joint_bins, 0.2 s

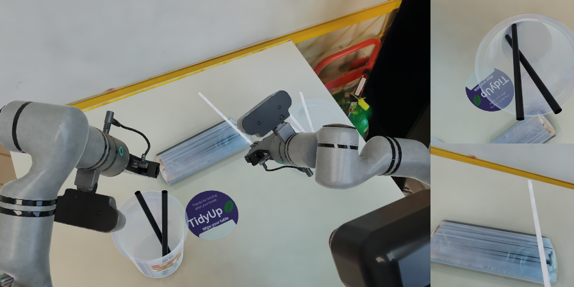R joints 54 113 -119 -96 -165 -94 227, 437 -56 134, 59 4 -81, 25 -96 14, 4. L joints -52 -72 90 82 99 100 1, 409 183 258, 22 -34 -92, 64 76 -13, 20. Camera 7 233 973, 48 -22 -85, -41 -91 0

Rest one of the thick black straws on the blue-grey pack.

114 134 114 137 112 149 159 12 128 128 128 128 128 128 128 79
